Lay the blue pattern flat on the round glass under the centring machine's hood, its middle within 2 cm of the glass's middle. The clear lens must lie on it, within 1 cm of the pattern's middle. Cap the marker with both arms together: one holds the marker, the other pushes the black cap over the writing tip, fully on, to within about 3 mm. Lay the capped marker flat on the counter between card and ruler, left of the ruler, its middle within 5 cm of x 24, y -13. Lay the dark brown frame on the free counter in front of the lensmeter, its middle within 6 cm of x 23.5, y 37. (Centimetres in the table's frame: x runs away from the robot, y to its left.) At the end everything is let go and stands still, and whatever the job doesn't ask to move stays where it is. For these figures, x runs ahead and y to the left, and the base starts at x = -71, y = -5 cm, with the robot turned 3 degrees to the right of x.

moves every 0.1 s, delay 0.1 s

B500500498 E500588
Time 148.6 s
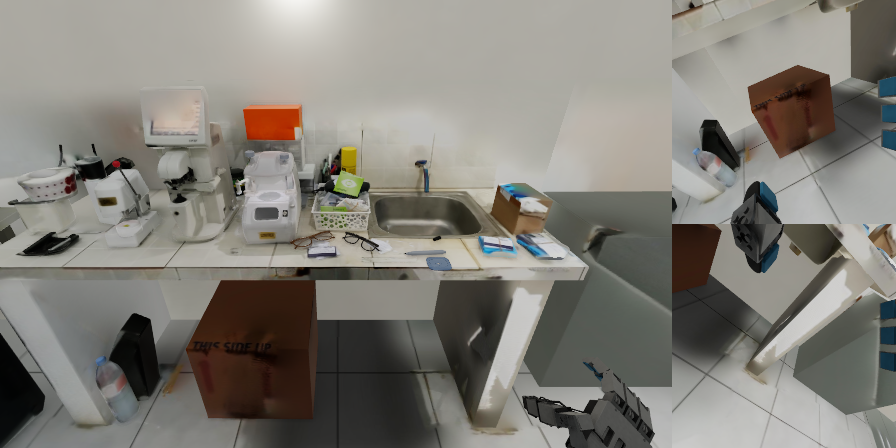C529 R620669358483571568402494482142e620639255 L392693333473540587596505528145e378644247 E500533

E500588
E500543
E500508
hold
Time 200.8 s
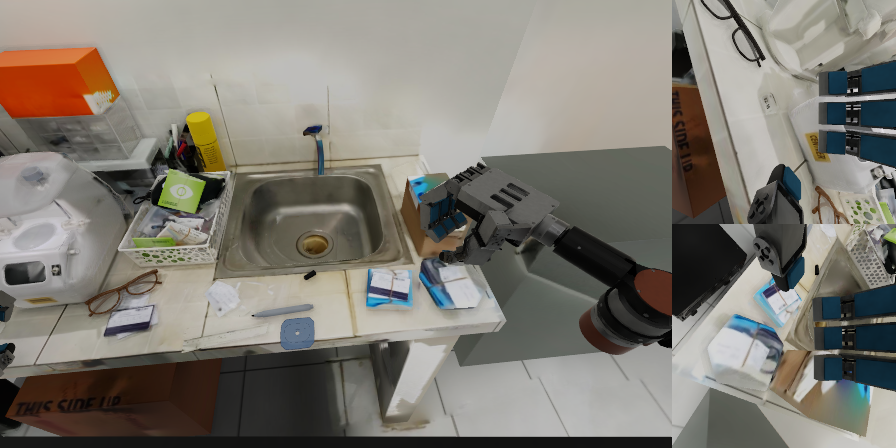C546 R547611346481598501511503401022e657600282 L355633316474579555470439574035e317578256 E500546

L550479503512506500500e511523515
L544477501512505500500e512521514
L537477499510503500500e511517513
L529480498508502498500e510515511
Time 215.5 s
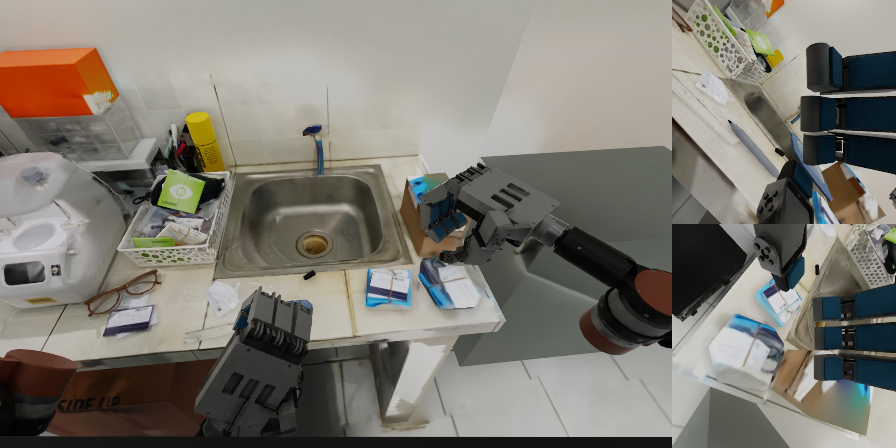C546 R547611346481598501511503401022e657600282 L477628319483545588507412547000e383627272 E500546

L500490500
L500494500
L500497500
hold
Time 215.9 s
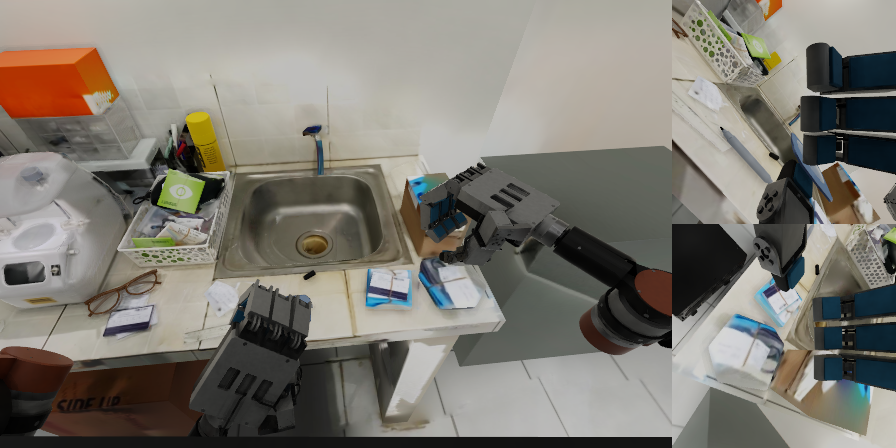C546 R547611346481598501511503401022e657600282 L477625319483545588507412547000e382627272 E500546

hold
hold
L496502501e497500500
L484508504499499501500e488499500
L468514508499497501500e477497501
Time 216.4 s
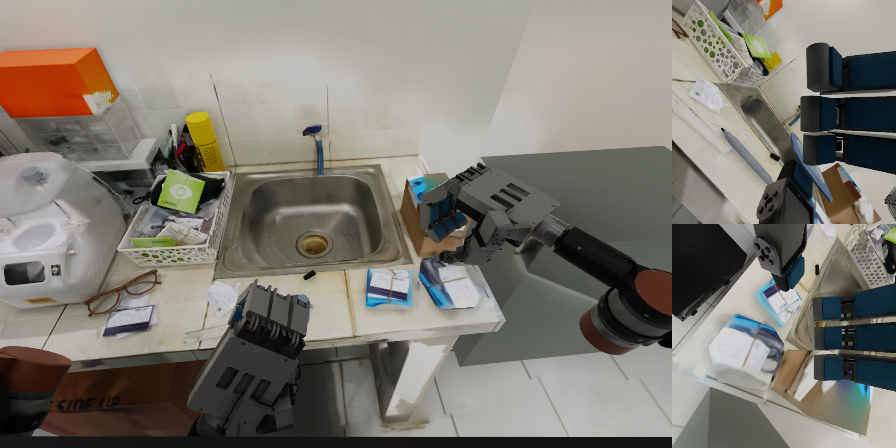C546 R547611346481598501511503401022e657600282 L474627320482545587507412547000e378626272 E500546

L453518511498496501500e468494501
L440521512498496502500e457489500
L428519513498495502500e451485498
L417515513498494502500e446479496
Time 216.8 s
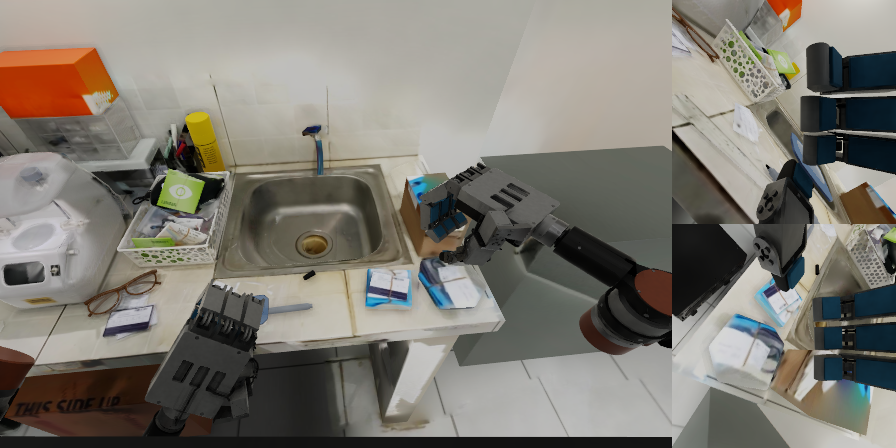C546 R547611346481598501511503401022e657600282 L448635325476548584505414550000e362621272 E500546

L410509510499494501500e444473493
L405502507499493501500e445467490
L405493503500492501500e447461488
L404484499501492501500e450456484
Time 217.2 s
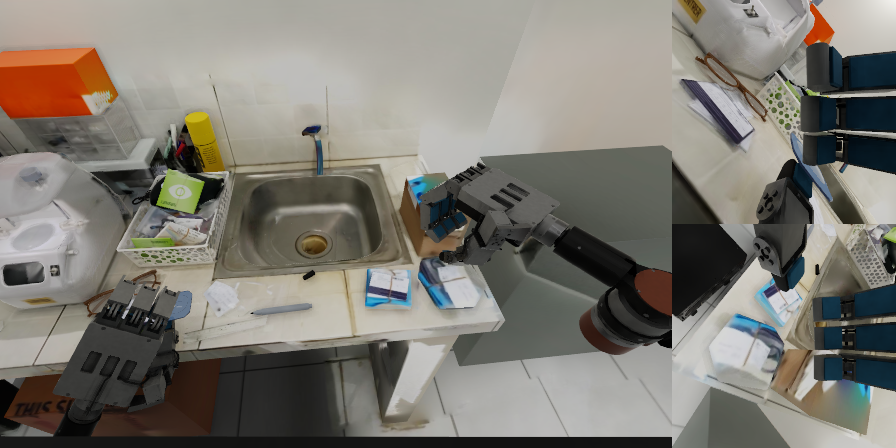C546 R547611346481598501511503401022e657600282 L407635328467549581499414552000e339608267 E500546

L409478495501493501500e454452481
L417471491501493501500e462451480
L424466489502493501500e468451479
L435466487502495500500e475455480
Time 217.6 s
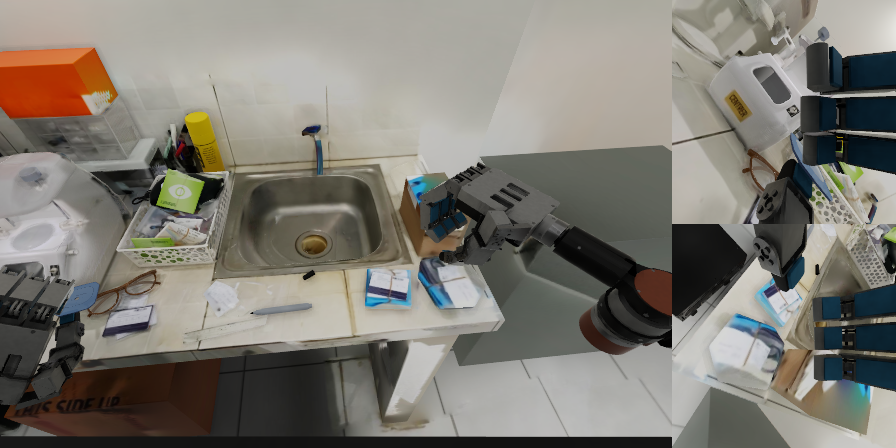C546 R547611346481598501511503401022e657600282 L370623324459547578494413550000e322588259 E500546

L447468487502495501500e482460482
L459471488502495501500e488468484
L471478490502497500500e492476488
L484487494e496486493
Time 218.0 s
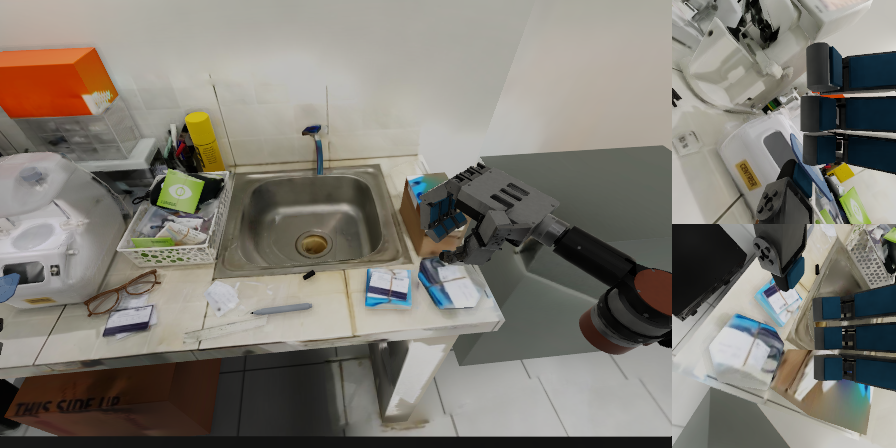C546 R547611346481598501511503401022e657600282 L352611319454545577491412546000e316575253 E500546

L495496498e499495498
hold
hold
hold
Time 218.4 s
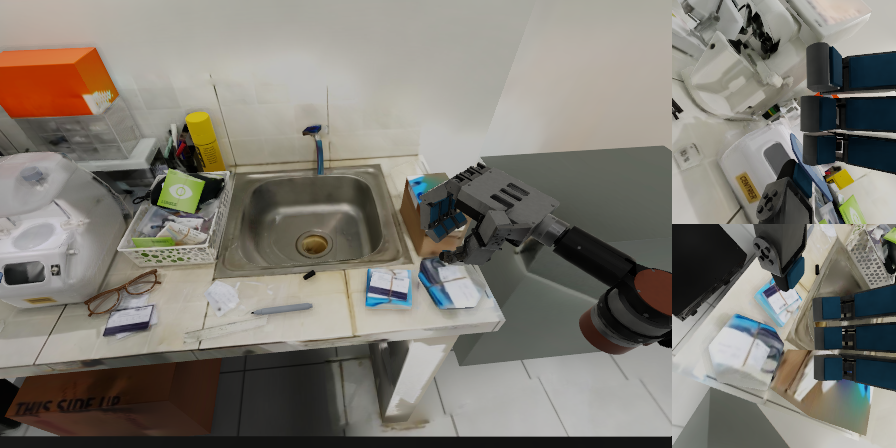C546 R547611346481598501511503401022e657600282 L351610319454545577491412546000e315572252 E500546

hold
L499502506
L498504511
L498503513
L498503513
L498504512
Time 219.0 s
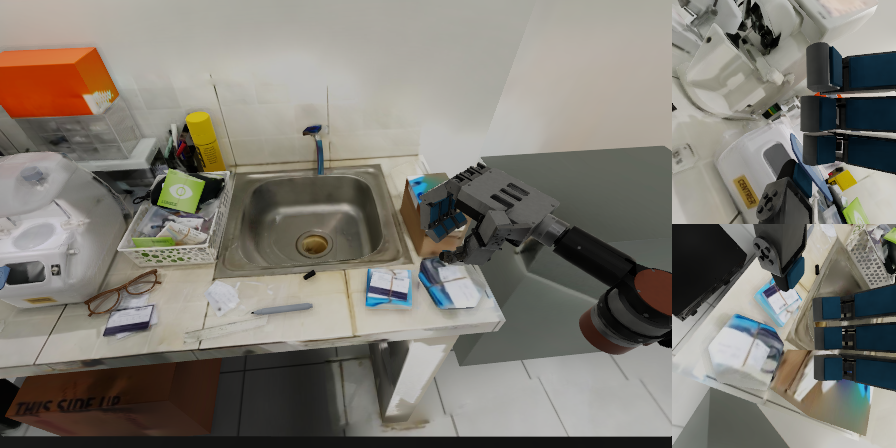C546 R547611346481598501511503401022e657600282 L350611324454545577491412546000e315573253 E500546

L499504512
L499504513
L498504513501500501500
L498504513
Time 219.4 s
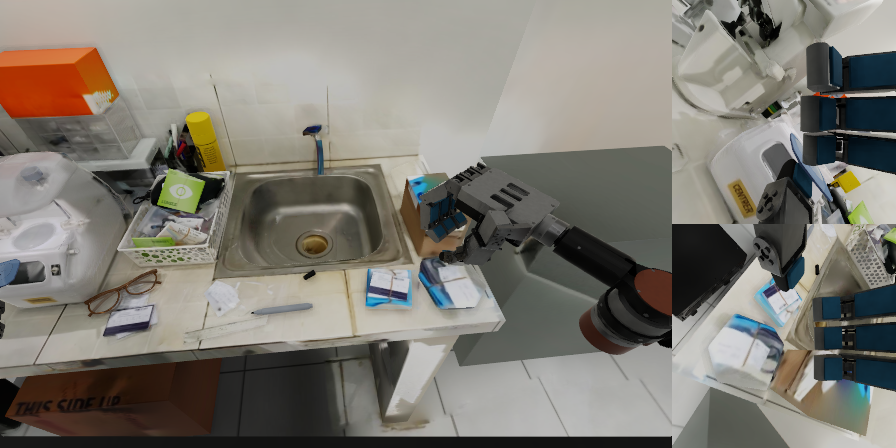C546 R547611346481598501511503401022e657600282 L349613329454544577491412546000e316575255 E500546

L499504512e504504510
L499501507e503502508
L500500507
L499501509
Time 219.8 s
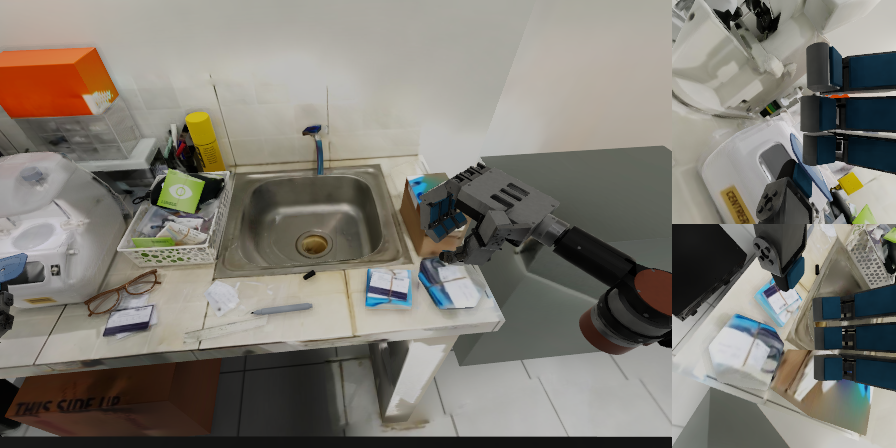C546 R547611346481598501511503401022e657600282 L348615334454544577492411546000e317576258 E500546

L499501509
L499501509
L499501508
L499501507
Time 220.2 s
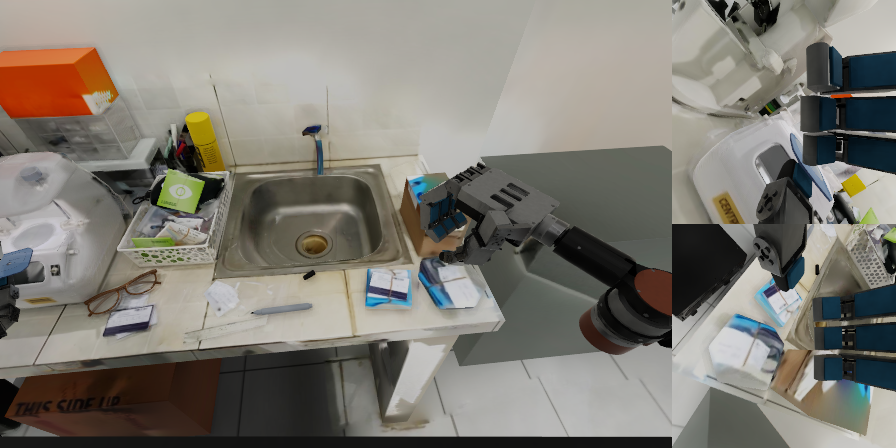C546 R547611346481598501511503401022e657600282 L348615337454544577492411546000e318577259 E500546

L499500505
L500500505
L500500505
L499500505
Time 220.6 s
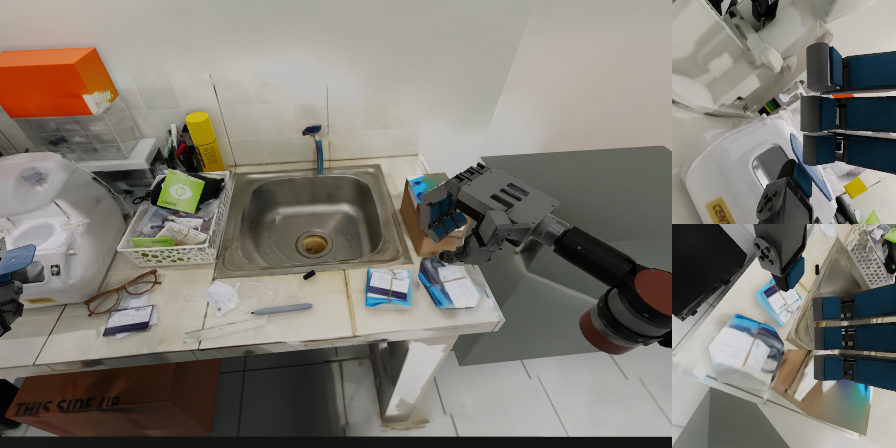C546 R547611346481598501511503401022e657600282 L347615339454544577492411546000e318578260 E500546

L499501505
L500501504
L500500503
L500500503
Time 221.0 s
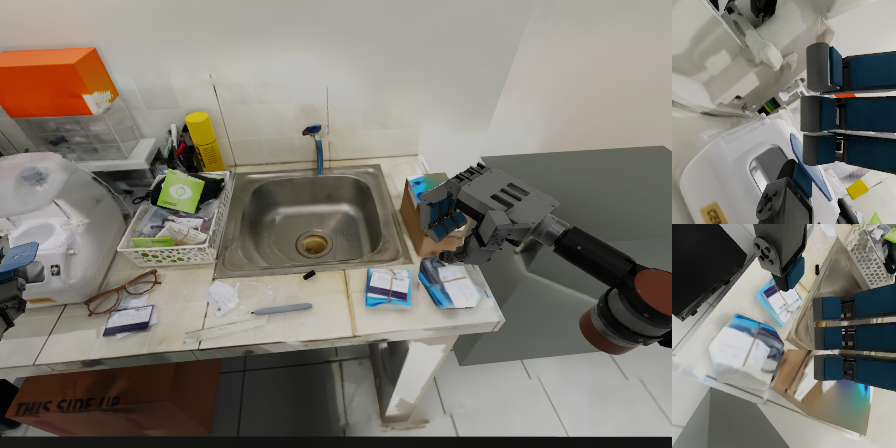C546 R547611346481598501511503401022e657600282 L347616341454544577492411546000e318578260 E500546

L500500503
L499500503
L499500502
L500500502
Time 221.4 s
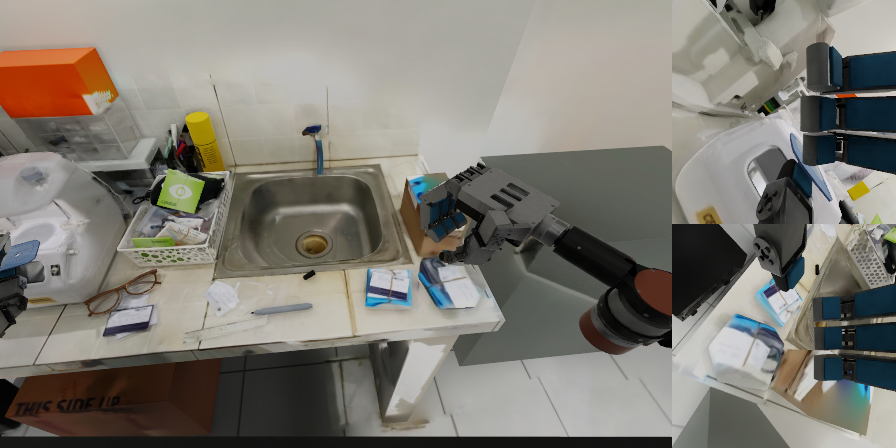C546 R547611346481598501511503401022e657600282 L347616342454544577492411546000e319578261 E500546

L500500503
L500500503
L500500502
L500500502
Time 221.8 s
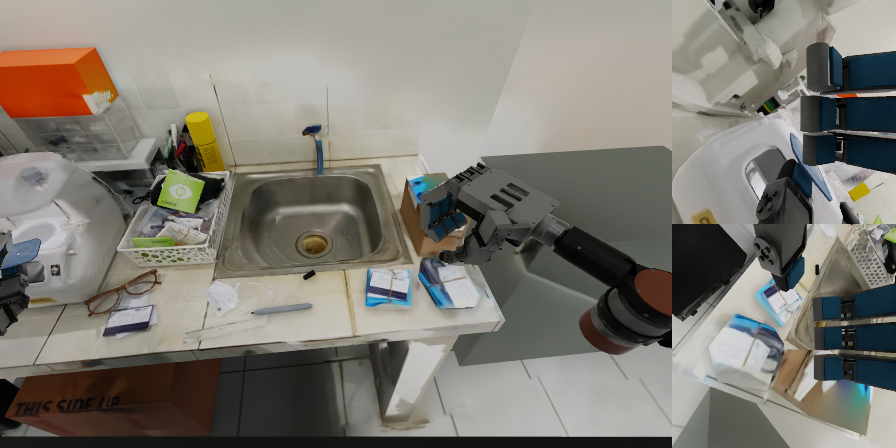C546 R547611346481598501511503401022e657600282 L347616343454544577492411546000e319578261 E500546

L500500502
L500500503
L500501503
hold
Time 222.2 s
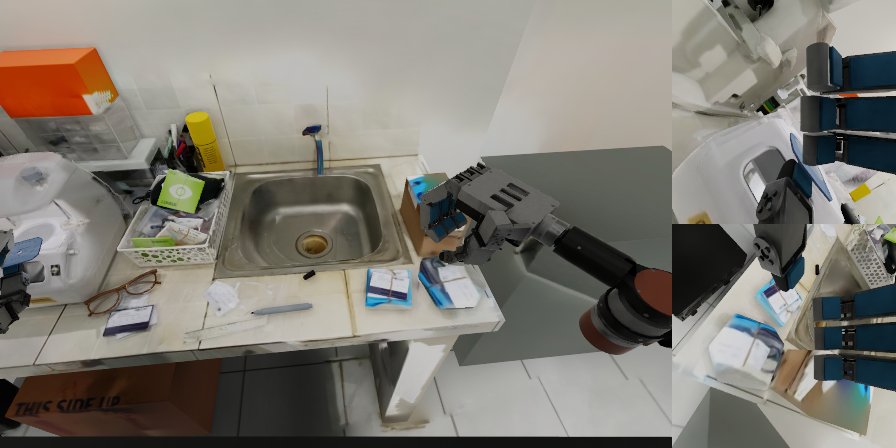C546 R547611346481598501511503401022e657600282 L347616344454544577492411546000e319579261 E500546

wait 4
L500500501
L500499502
hold
L499500502
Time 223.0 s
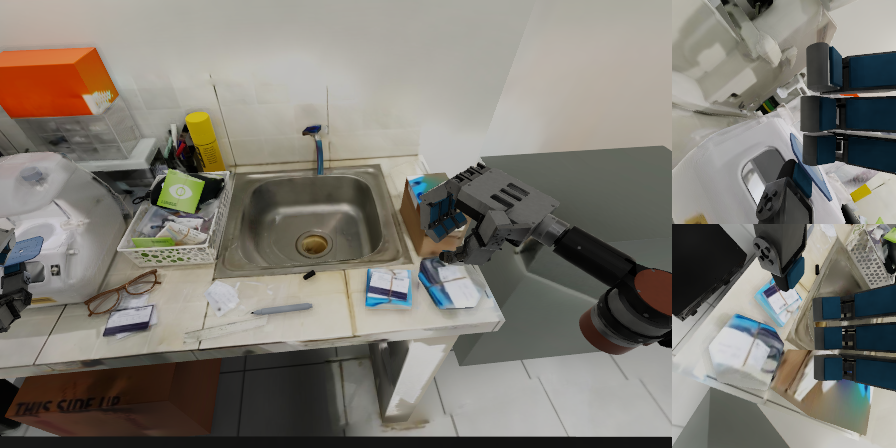C546 R547611346481598501511503401022e657600282 L347616345454544577492411546000e319579262 E500546

L499500502
L500500500
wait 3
L500500500500500500514
L500500500500500500507
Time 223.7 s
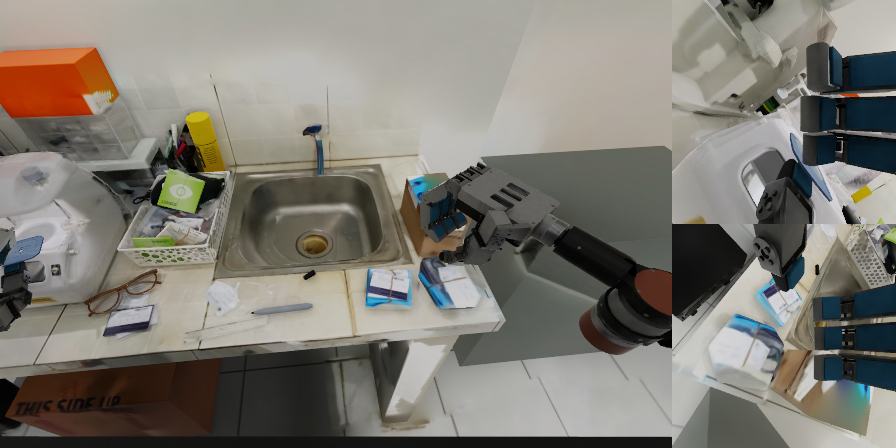C546 R547611346481598501511503401022e657600282 L347616345454544577492411545003e319579262 E500546

hold
hold
hold
hold
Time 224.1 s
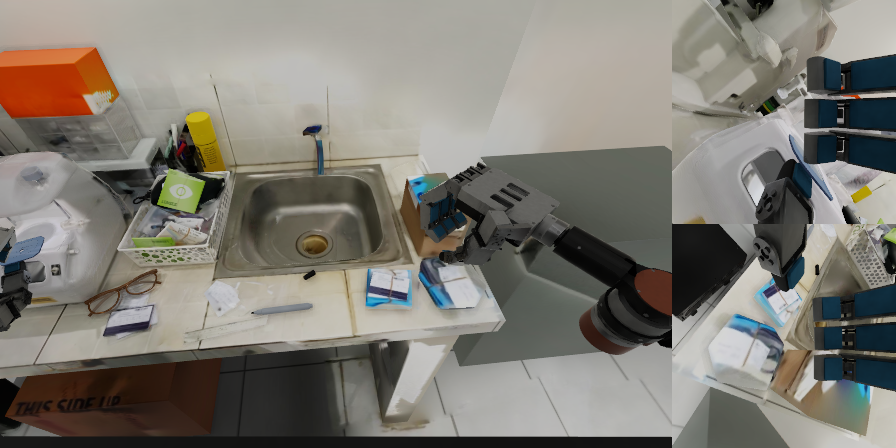C546 R547611346481598501511503401022e657600282 L347616345454544577492411546003e319579262 E500546

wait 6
L500500500500500500518
L500500499500500500518
L500500498500500500509
L501500497
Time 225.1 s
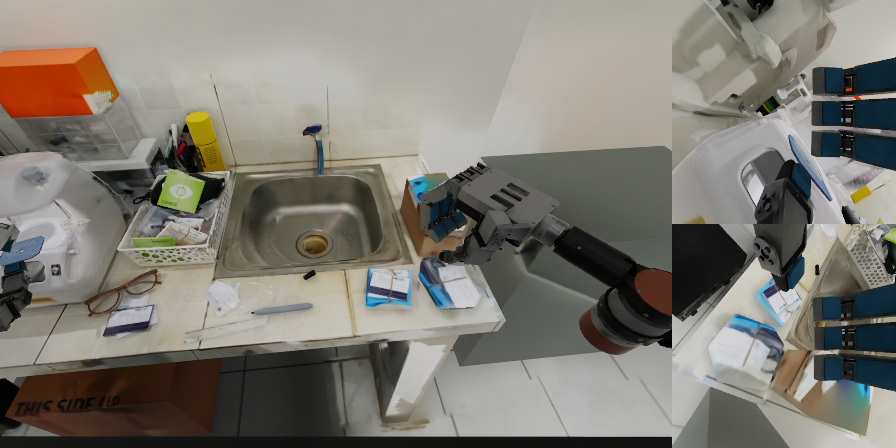C546 R547611346481598501511503401022e657600282 L347616345454544577492411545017e319579262 E500546

L501501498
L500501498
L500500498
L500500498
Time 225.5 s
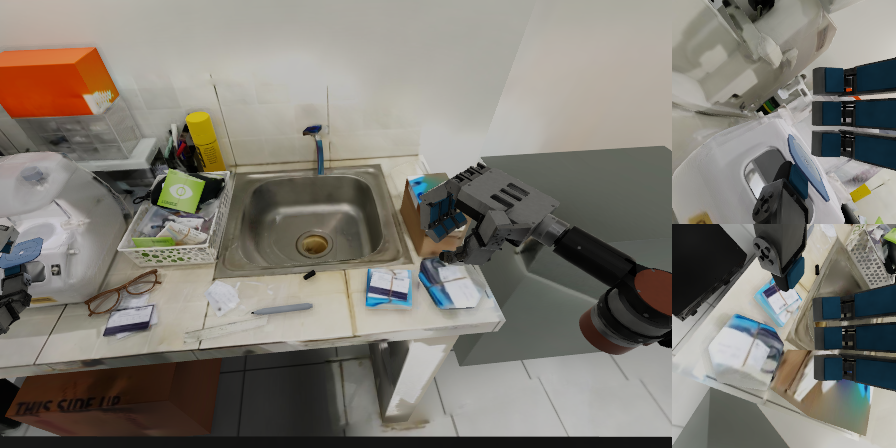C546 R547611346481598501511503401022e657600282 L347616344454544577492411545018e319579261 E500546

L500500498
L500500497
hold
hold
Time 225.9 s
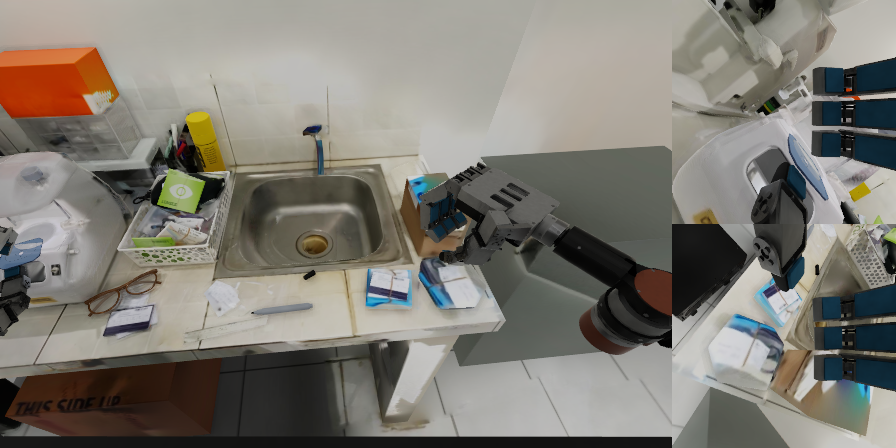C546 R547611346481598501511503401022e657600282 L347616343454544577492411546019e319579261 E500546

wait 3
L500500496e499500499
L500500487e498499496
L500500486e498498496
L500501493e499499498
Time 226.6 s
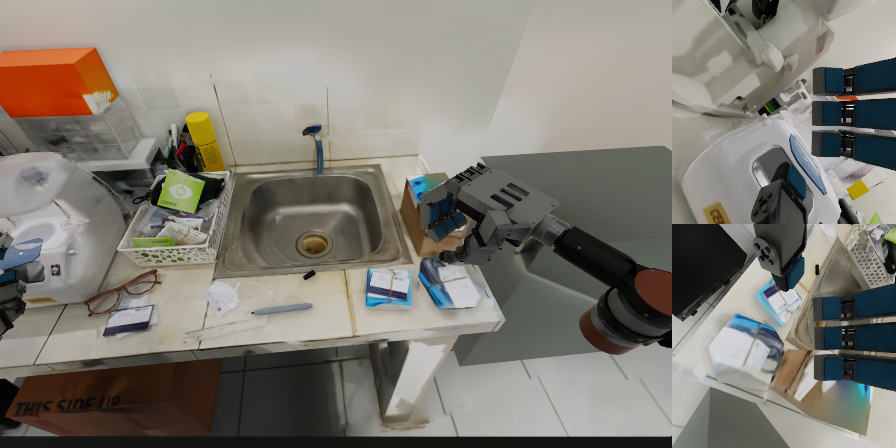C546 R547611346481598501511503401022e657600282 L347616339454544577492411545019e318578260 E500546

hold
hold
hold
hold
L500496500500500500486
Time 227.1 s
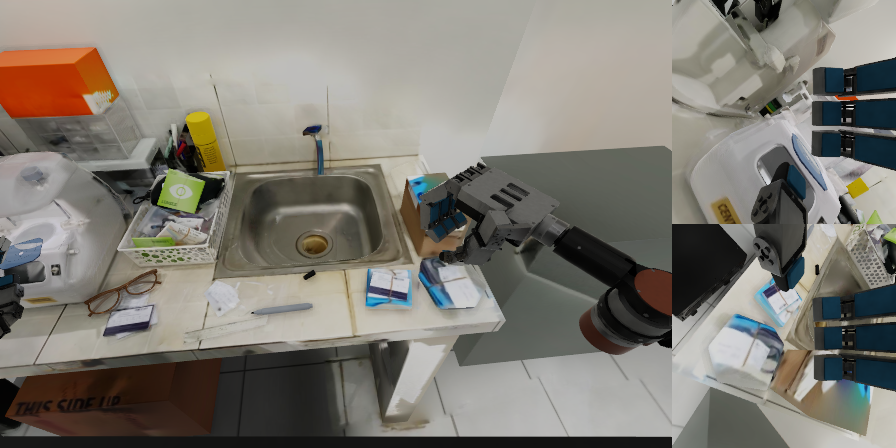C546 R547611346481598501511503401022e657600282 L347616338454544577492411546019e318578259 E500546

L501493499500500500486
L500494500
L500496501500500500505
L500498503
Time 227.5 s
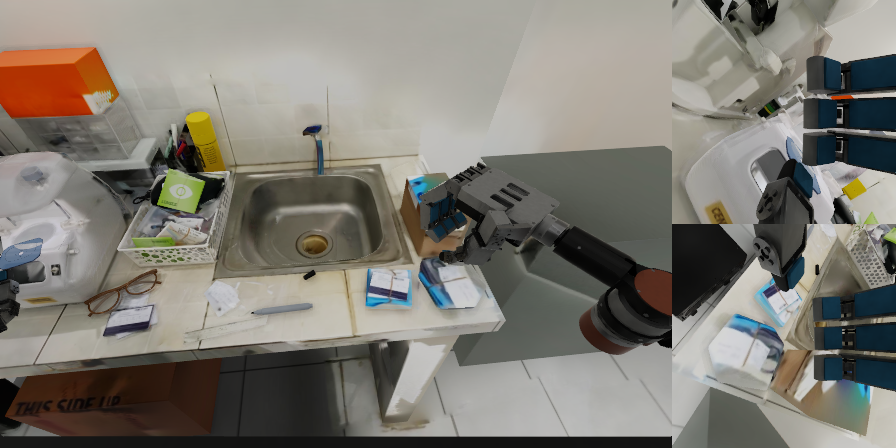C546 R547611346481598501511503401022e657600282 L347614338454544577492411546002e318576259 E500546

L499500505
L499500507
L499500507
L499499504
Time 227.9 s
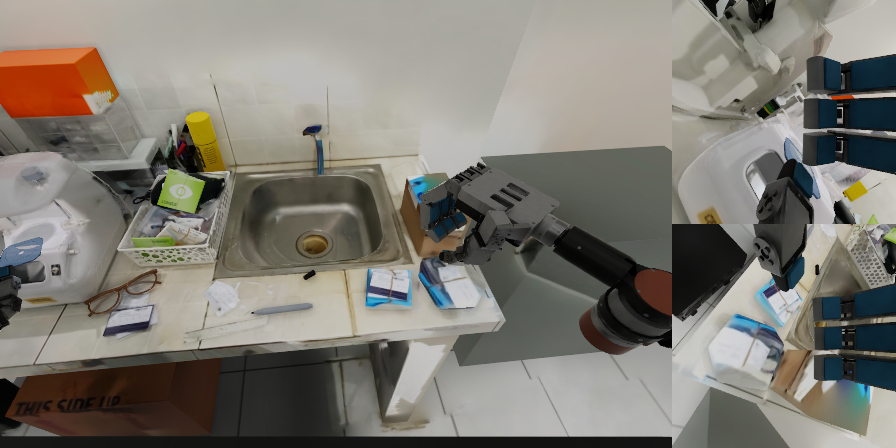C546 R547611346481598501511503401022e657600282 L347614341454544577492411546002e318576260 E500546

L500499504
L500500506
L499500505
L499500504
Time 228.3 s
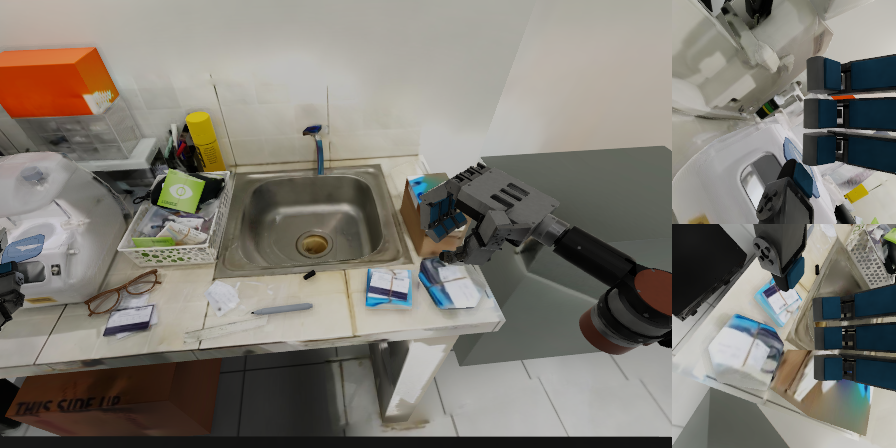C546 R547611346481598501511503401022e657600282 L346614343454544577492411546002e318576260 E500546

L499500504
L500499504
L500499504
L499500503
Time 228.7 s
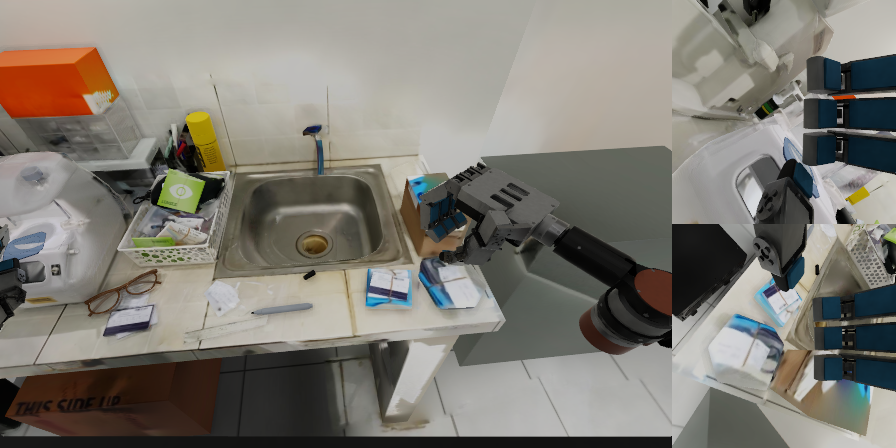C546 R547611346481598501511503401022e657600282 L346613345454544577492411546002e318576261 E500546

L499500503
L500500503
L500500502
L500500502
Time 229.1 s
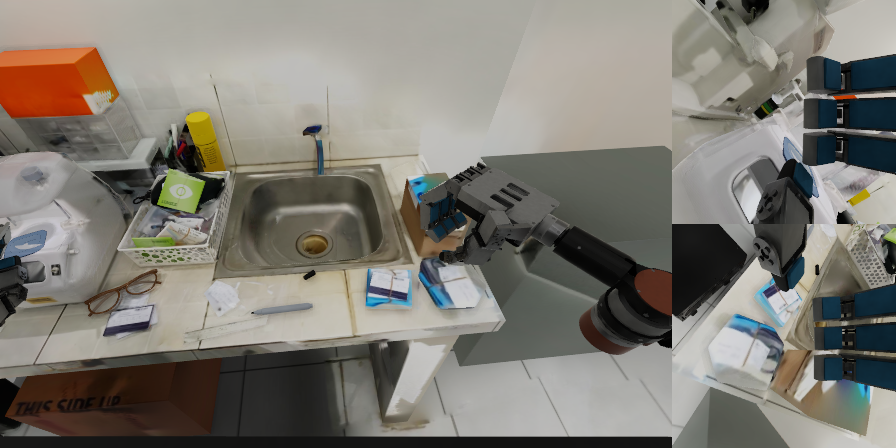C546 R547611346481598501511503401022e657600282 L346614346454544577492411546002e318577261 E500546

L500500503
hold
L500500501
L500500502
